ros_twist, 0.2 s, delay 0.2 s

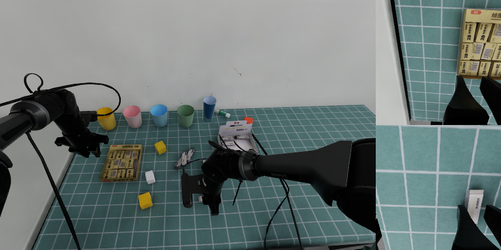R 219 -28 20, 0 1 -100, 100 5 0, 30. L 336 352 122, 0 1 -100, 4 -100 -1, 28. Camera 25 49 603, 66 -3 -75, -3 -100 1

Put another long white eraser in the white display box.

right_twist: {linear: {x: 0.002, y: 0.001, z: 0.002}, angular: {x: 0.00, y: 0.00, z: 0.00}}
right_gripper: {position: 0.030}
left_twist: {linear: {x: 0.000, y: 0.000, z: 0.000}, angular: {x: 0.00, y: 0.00, z: 0.00}}
left_gripper: {position: 0.027}
